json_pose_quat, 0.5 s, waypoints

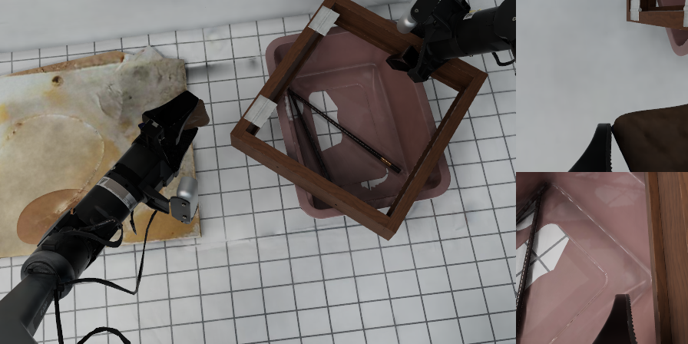R 531 -269 114, 39 43 -81, 73 -68 -1, 59. L 438 73 183, 69 -71 -15, -7 13 -99, 76. Camera 96 36 953, 31 -5 -95, -17 -99 0
{"right": {"position": [0.531, -0.269, 0.114], "rotation": [0.125, -0.874, -0.379, -0.279], "gripper": 0.059}, "left": {"position": [0.438, 0.073, 0.183], "rotation": [0.259, -0.273, 0.706, -0.600], "gripper": 0.076}}

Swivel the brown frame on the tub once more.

{"right": {"position": [0.533, -0.269, 0.181], "rotation": [0.109, -0.874, -0.366, -0.301], "gripper": 0.068}, "left": {"position": [0.374, -0.036, 0.222], "rotation": [0.047, -0.474, 0.642, -0.601], "gripper": 0.066}}
